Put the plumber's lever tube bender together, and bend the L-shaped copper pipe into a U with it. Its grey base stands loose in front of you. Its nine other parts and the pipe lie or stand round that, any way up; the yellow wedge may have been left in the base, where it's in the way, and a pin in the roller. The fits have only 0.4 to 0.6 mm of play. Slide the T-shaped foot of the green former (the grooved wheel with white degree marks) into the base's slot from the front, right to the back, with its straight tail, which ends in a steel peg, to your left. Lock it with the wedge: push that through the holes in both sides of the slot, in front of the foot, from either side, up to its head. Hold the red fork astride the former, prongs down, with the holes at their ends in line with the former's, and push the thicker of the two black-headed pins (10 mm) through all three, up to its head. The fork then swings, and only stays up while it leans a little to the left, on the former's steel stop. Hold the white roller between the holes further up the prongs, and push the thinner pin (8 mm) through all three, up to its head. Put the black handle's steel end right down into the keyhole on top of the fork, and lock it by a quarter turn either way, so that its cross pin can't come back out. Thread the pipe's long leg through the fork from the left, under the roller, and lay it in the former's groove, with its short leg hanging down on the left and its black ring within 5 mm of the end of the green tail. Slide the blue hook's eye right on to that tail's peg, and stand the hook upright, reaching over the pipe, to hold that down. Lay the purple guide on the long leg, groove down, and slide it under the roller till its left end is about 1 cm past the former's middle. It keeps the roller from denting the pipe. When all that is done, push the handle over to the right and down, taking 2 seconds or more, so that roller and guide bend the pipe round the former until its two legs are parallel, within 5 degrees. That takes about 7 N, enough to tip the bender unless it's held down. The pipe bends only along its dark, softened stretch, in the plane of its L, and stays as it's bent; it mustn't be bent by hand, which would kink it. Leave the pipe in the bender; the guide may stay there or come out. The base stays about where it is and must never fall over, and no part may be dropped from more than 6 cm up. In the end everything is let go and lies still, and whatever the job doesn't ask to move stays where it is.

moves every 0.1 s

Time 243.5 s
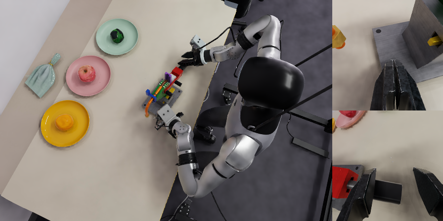C573 R515733381412546510533543584051e587680385 L492739326446556563576500566000e523705254

R504483498 L504492496500500499500
R507476499500500502500 L505486495501500500500
R512471498500500503500 L507479491
R516471495 L510477488
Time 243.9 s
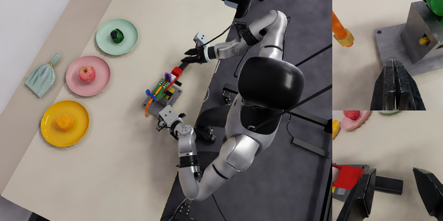C573 R519725381412546511532543584051e590673384 L495735323446556563576500565000e523703251

R516474495 L512479488
R514477495 L511481490
R508486496 L507489494
R503494498 L503495497
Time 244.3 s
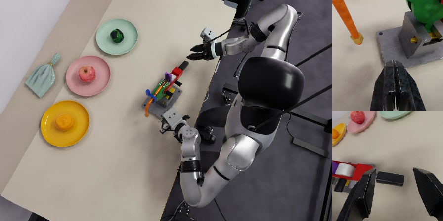C573 R523719380411545510532543584051e593665382 L497729320446556563576500565000e524700247

R501499498
hold
hold
hold
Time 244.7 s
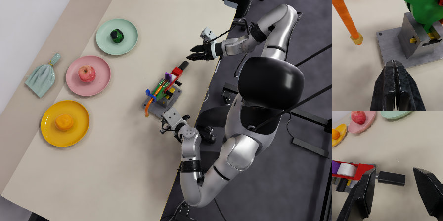C573 R523718380411545510531544584051e593665382 L498729320446556563576499565000e524700247

hold
L500500499500500500540
L500500499500500500540
L500500500500500500540
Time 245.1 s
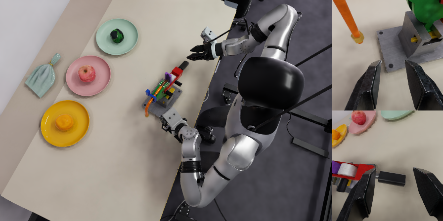C573 R523718380411544510532544584051e593665382 L498729320446556563576499565038e524699247

L500500500500500500540
L500500500500500500537
L500500500500500500522
L500500500500500500507
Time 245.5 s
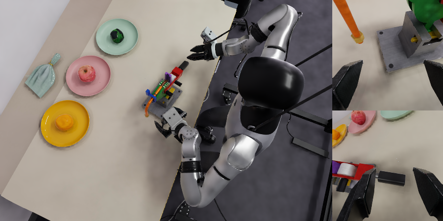C573 R523718380411545510532544584051e593665382 L498729320446556563576499565081e524699247

hold
hold
hold
hold
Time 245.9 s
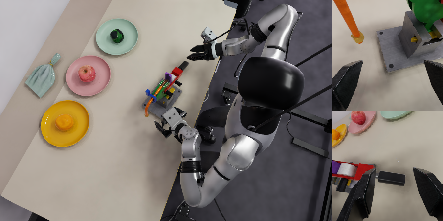C573 R523718380411545510532544584051e593665382 L498729320446556563576499565081e524699247

hold
hold
hold
hold
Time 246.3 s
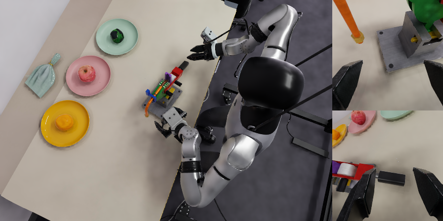C573 R523718380411545510532544584051e593665382 L498729320446556563576499565081e524699247

hold
hold
hold
hold
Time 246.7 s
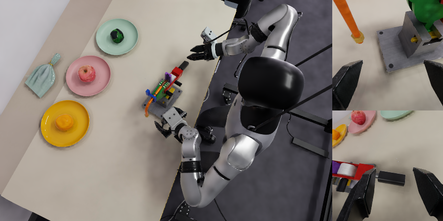C573 R523718380411545510532544584051e593665382 L498729320446556563576499565081e524699247

done
